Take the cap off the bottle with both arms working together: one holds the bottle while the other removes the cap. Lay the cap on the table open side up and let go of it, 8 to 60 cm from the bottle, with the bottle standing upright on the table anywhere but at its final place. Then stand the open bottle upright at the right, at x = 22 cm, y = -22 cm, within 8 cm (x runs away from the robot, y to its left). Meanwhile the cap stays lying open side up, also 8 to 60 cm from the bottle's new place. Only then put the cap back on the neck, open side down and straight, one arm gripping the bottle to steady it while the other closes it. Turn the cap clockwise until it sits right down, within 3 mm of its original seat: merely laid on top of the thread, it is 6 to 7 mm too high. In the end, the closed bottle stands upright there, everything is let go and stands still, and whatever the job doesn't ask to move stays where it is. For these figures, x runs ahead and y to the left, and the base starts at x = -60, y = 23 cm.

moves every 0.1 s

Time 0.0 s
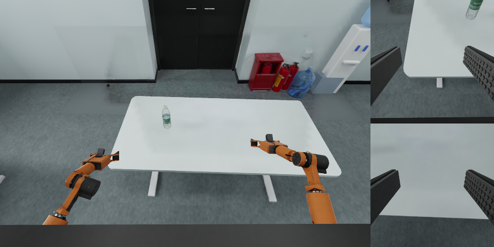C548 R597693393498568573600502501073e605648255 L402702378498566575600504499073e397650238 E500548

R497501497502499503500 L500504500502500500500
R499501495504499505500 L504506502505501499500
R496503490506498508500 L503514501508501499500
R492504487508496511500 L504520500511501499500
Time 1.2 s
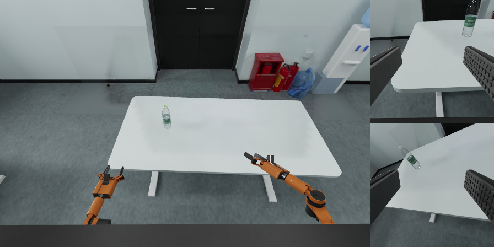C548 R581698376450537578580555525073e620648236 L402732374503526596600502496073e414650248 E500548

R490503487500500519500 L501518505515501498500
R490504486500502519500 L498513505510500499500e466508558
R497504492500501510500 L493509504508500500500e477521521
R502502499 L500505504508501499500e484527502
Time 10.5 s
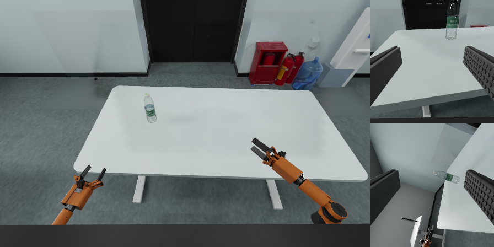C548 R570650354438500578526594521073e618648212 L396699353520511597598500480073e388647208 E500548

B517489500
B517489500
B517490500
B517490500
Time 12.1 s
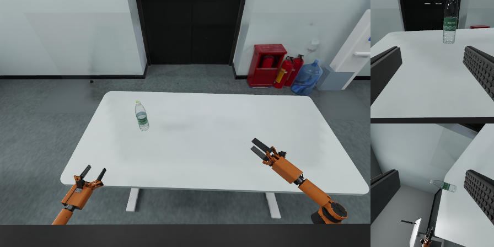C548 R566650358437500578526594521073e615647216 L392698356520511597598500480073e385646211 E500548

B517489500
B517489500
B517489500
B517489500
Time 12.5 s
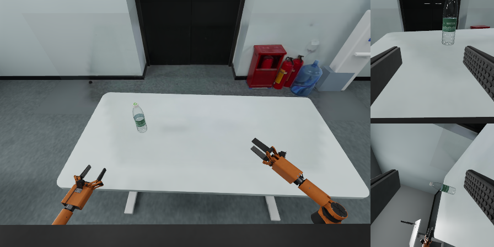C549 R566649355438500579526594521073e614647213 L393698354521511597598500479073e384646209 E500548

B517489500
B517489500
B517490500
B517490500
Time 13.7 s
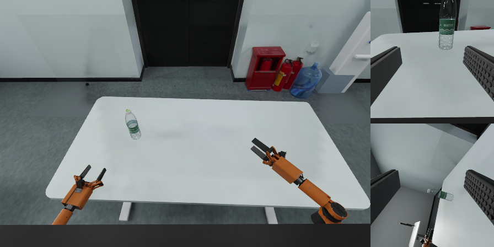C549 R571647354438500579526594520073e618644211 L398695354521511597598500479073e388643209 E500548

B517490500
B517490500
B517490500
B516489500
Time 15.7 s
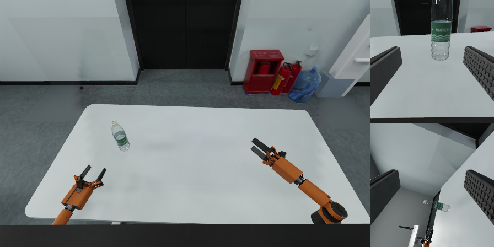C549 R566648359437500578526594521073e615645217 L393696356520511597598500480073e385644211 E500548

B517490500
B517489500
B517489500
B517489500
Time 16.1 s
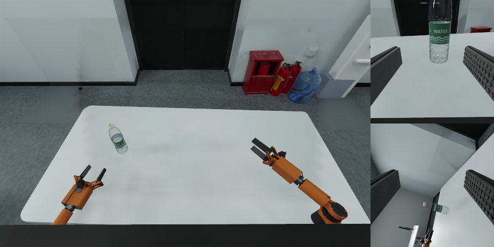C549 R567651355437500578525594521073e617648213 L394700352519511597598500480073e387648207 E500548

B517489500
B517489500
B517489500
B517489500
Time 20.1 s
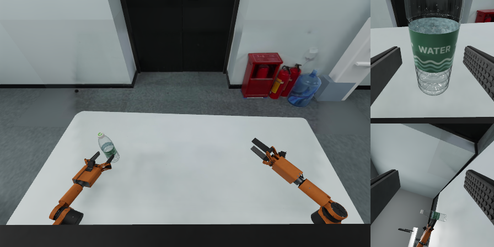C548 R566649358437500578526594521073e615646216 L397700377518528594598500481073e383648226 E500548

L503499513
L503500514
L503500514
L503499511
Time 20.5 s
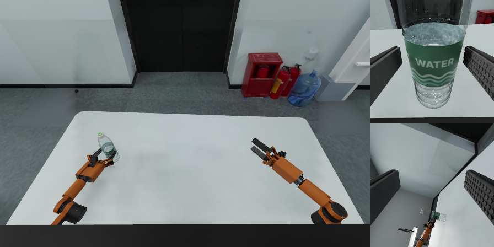C548 R566649358437500578526594521073e615646216 L398700382518529594598500481073e384649231 E500548

L502500509
L501500508
L501500506
L501500505
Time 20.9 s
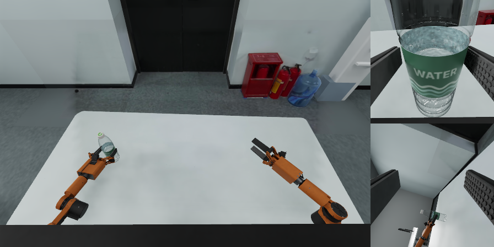C548 R566649358437500578526594521073e615646216 L398700385518529594598500481073e384649234 E500548

L501500505
L501501505
L502501505
L501500503500500501460
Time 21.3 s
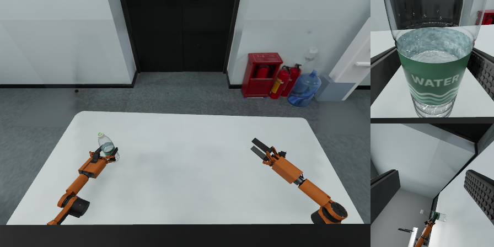C548 R566649358437500578526594521073e615646216 L399701387518529594598500481068e385649236 E500548

L500500501500500500460
L500500500500500500460
L500500500500500500460
L500501500500500500460
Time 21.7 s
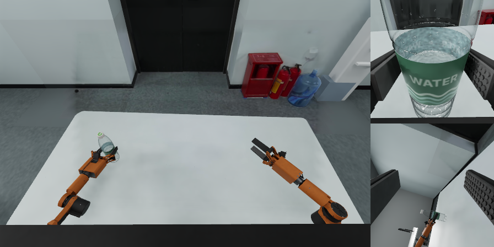C548 R566649358437500578526594521073e615646216 L399701387518529594598500481062e385649236 E500548

L500500500500500500460
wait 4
R496502498498500503500 L504492499
R492504496496500506500 L507483497
R489504494495500509500 L515478494500502500490
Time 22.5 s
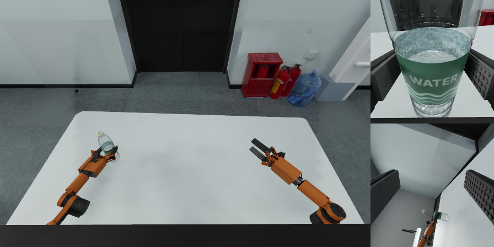C548 R565649357437499578520596518073e614646215 L401697386518530594598500481062e385649234 E500548

R487504493494500511500 L522477491500504500490
R487504493494500510500 L523479490500504500490
R487505493494500510500 L526488488500504500490
R487505493494500511500 L531496487501504500490
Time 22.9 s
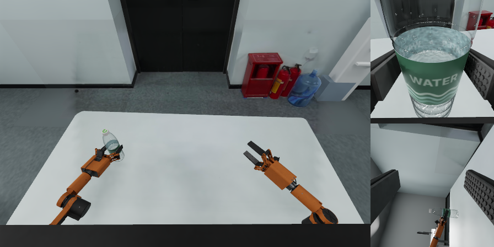C548 R560651354438496578505600509073e609647213 L412690382524530593597500475062e384649229 E500548

R487505494494500511500 L532498487501504500490
R487505494494500511500 L533499487500504500490
R487504493494500511500 L533501486500505500490
R487504493494500510500 L533502486500505500490
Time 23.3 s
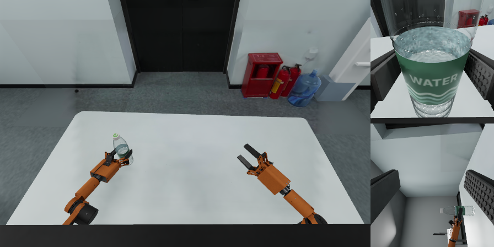C548 R554653352439494579489599499073e603647210 L426691376530530591595500469062e387649226 E500548

R492503496497500506500 L519501492
R492503496497500506500 L520501492500503500490
R489504494495500509500 L529501488500504500490
R487505493494500511500 L534502486500504500490
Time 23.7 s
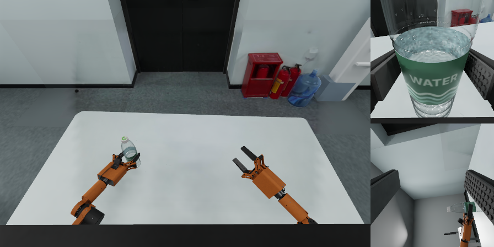C548 R550654350440492579478597493073e599647208 L436691371535530589593500464062e390650224 E500548

R492503496496500507500 L520501492
R492503496497500506500 L520501491500503500490
R489504495495499509500 L528501489501504500490
R488504494494499511500 L533502486500505499490
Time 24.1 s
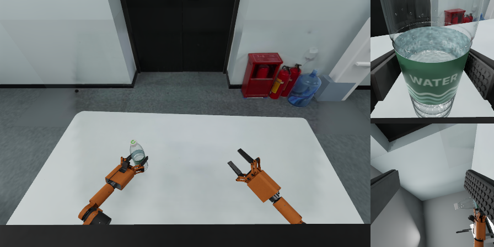C548 R546656348440490579466593486073e595646207 L447692367539530587591500459062e394650222 E500548

R492503496497500506500 L520501492
R492503496497500507500 L520501492500503500490
R489504495495499510500 L528501488501504500490
R487504493494499511500 L533501486501504500490
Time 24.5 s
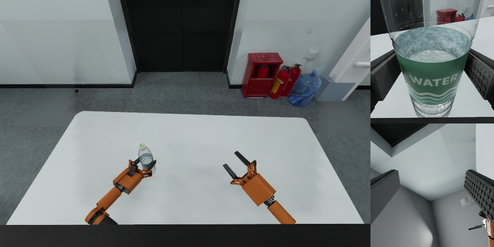C548 R542657345441488580455587480073e591646205 L458693363544529585589500454062e397650221 E500548

R492503496497500506500 L520501492
R492503496497500506500 L520501492500503500490
R489504494495499509500 L528501488500504500490
R487505493494499511500 L534501486500505500490
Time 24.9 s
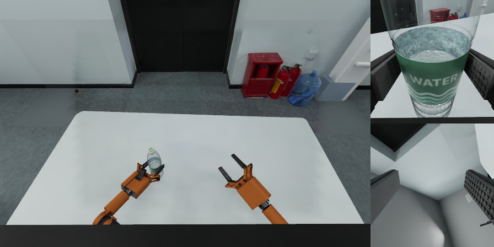C548 R538659343442486580445580474073e588646204 L468694358548530583586500450062e401651219 E500548

R492503496496499507500 L520501492
R492503496497499506500 L520501492500503500490
R490504495496499509500 L529501488500504500490
R487504494494499511500 L533501486500504499490
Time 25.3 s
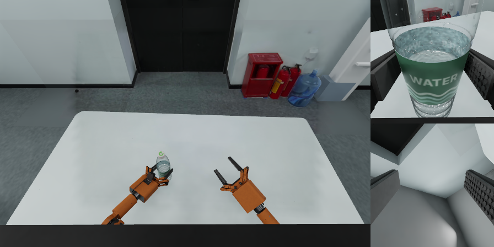C548 R534660341442484580437571469073e584645203 L479694353552530580584499445062e404651219 E500548

R492502496496499506500 L520501492
R492503496497499506500 L520501492500503500490
R489504494496499510500 L528501489501504500490
R487504493495499511500 L533501486501505500490
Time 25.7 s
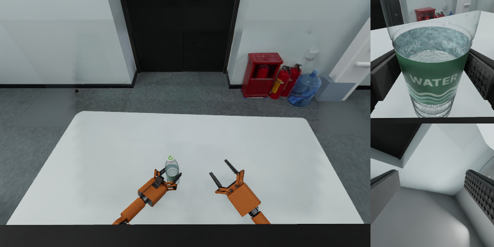C548 R530662339443482580429560463073e581644203 L490695349556530577581499441062e408651218 E500548

R492502496497499506500 L521500492
R492503496496499507500 L520501492500503500490
R488504494495499511500 L528503488500504500490
R487504494495498511500 L530503488500504500490
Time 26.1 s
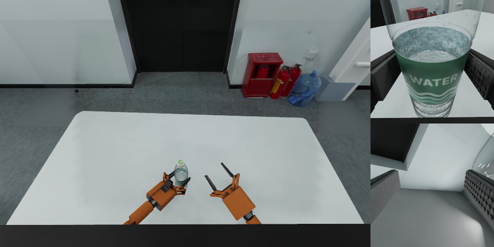C548 R526663337444480580423548458073e577644202 L500697345560530574578499437062e412651218 E500548

R485505493494498512500 L523507491
R482507491493498515500 L518513493500502500490
R480506490492497516500 L513513495
R483505491493497515500 L508511497
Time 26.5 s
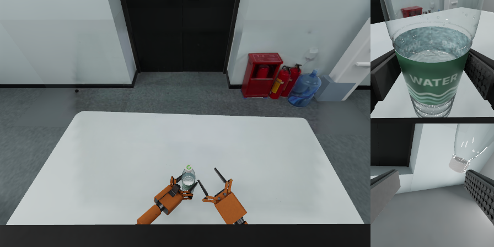C548 R518666333446477581417526451073e573643202 L508701342563530572576500435062e417651219 E500548

R489504494496498509500 L505505499501501499490
R491503496496498507500 L501502500
R491503496496498508500
R491503496497499507500
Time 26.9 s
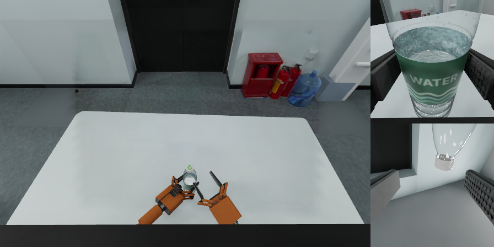C548 R514667330446475581416513448073e570642202 L509701342563528572575499434062e418651220 E500548

R493502497497499506500
R494502497498499505500
R497501498
R497501499499500502500
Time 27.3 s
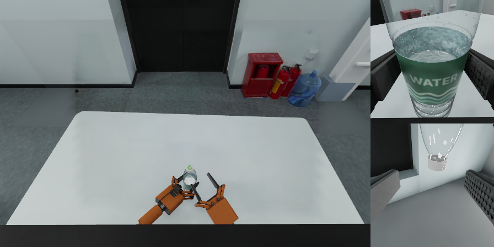C548 R512668329447474581416506446073e569642203 L509701342563528572575499434062e418651220 E500548

R497501499498499503500
R496501498498499504500
R496502498499499504500
R497501498499499503500
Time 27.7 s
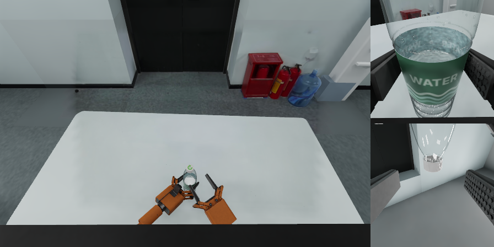C548 R511669329447473580416501445073e568642203 L509701342563528572575499434062e418651220 E500548

R499500500
hold
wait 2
R497500504500501500491
R494499508500503500491
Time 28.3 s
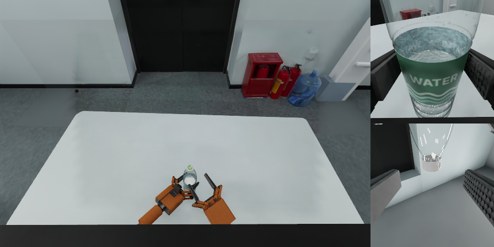C548 R509668329448473581416500445068e566642204 L509701342563528572575499434062e418651220 E500548

R491498512500503500480
R491498514500503500487
R492498513500502500492
R495498508
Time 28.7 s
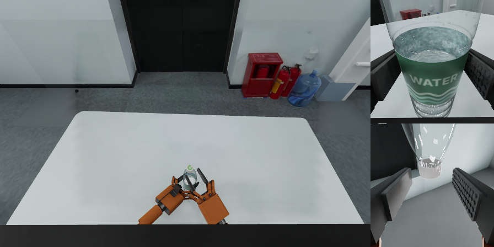C548 R506667334450473582414499448050e562642207 L509701342563528572575499434062e418651220 E500548

R497499506
R497501506
R496500506
R497500505
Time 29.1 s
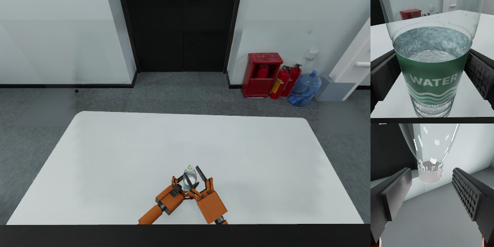C548 R505667337451473583414499448050e561642209 L509701342563528572575499434062e418651220 E500548

R497500505500501500500
R498500503
R498500503
R498500504
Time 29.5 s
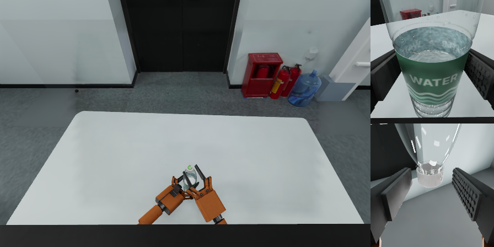C548 R504667338451473583414499449050e560642210 L509701342563528572575499434062e418651220 E500548

R498500504
R499500502500500500460
R500500501500500500460
R500501500500500500461
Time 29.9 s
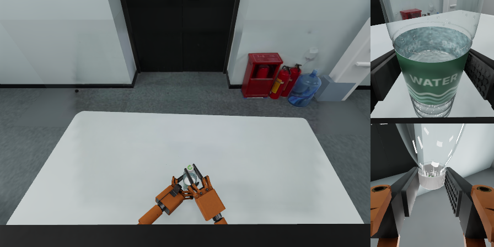C548 R504667339451473583414499449030e559642211 L509701342563528572575499434062e417651220 E500548

R500501500500500500471
R500500500500500500471
R500501500500500500471
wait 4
R500499500500497500490 L501500499500503500490
R500499500500493500490 L501501499500505500490
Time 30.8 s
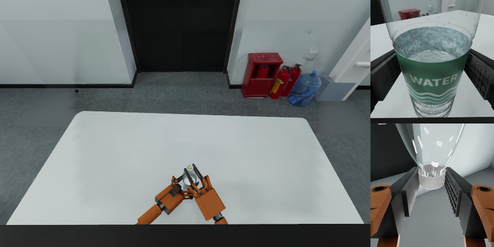C548 R503667339449473582415499447030e562643212 L509701342565528570574499432062e414651223 E500548

R500500500500488500490 L500501499500509501490
R500499499500484500490 L501501499500512501490
R500500499501483499490 L500501499500513501490
R500500500501483499490 L500500499500512500490
